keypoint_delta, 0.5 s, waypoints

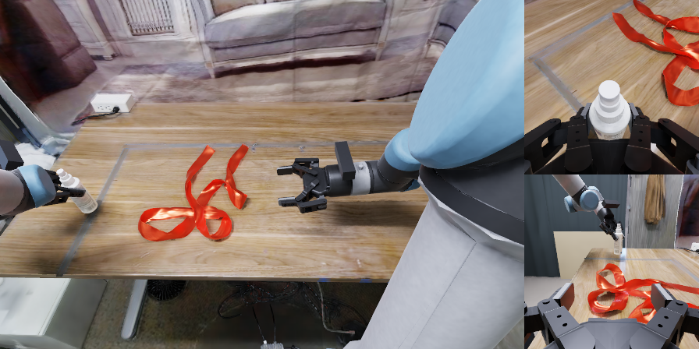R 35 501 416, -99 14 0, 0 0 100, 85. L -485 533 445, 50 71 49, 70 0 -71, 39. Camera 654, -1 74 67, 100 1 0

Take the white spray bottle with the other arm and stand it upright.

R500500500500500495500500504 L500505501472500527527500472
